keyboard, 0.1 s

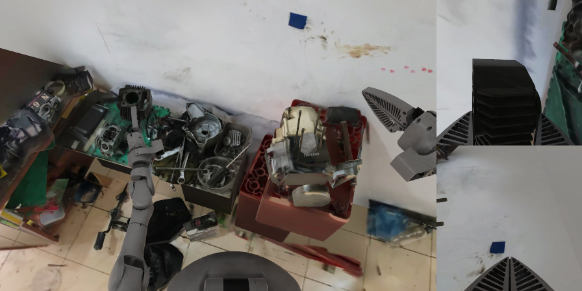R 338 635 467, -56 5 83, 0 -100 6, 0. L -346 1187 764, -20 9 97, -3 99 -10, 75. Camera 1296, -1 88 47, 100 1 0

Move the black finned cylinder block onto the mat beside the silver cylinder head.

L> f6 k2 l1 x40
